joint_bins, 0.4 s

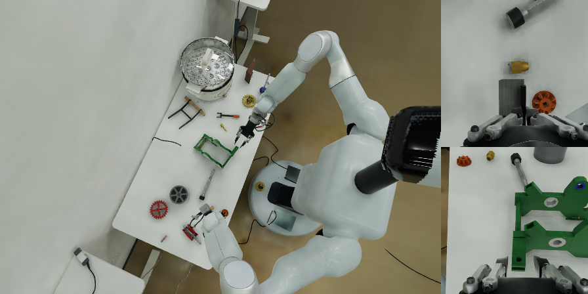R joints 39 47 -127 99 70 17 -9, 417 -109 73, 20 68 -70, 97 -25 3, 36. L joints -57 -55 140 -105 -121 26 -2, 377 297 77, -1 -5 -100, -52 -85 5, 6. Camera 390 213 1336, 9 -21 -97, -93 -37 0

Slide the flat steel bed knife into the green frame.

128 128 128 128 128 128 128 103 128 108 121 130 144 126 145 0
